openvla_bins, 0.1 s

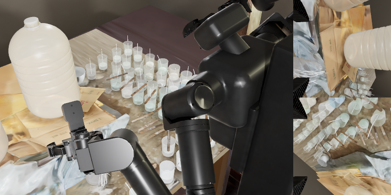R 182 -231 1528, -70 45 56, -71 -32 -63, 105. L -228 132 1121, -33 -2 94, 92 -24 31, 105. Camera 1114, 0 -79 -62

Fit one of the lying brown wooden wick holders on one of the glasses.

129 132 130 135 125 111 255 128 128 128 128 128 128 255
